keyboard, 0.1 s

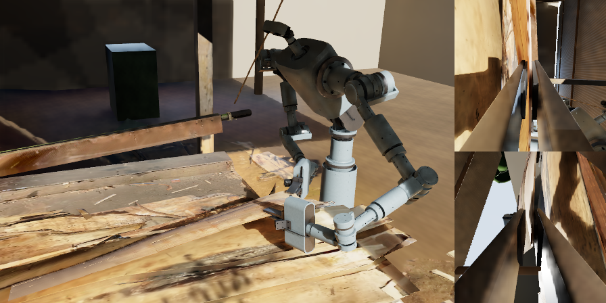R 236 718 1511, -42 0 -91, -1 100 0, 9. L 135 683 1300, -62 10 78, -5 -100 8, 4. Camera 906, 0 34 94, 100 0 0

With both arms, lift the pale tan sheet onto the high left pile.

R> f1 s1 l1 x9 L> f2 s1 x4
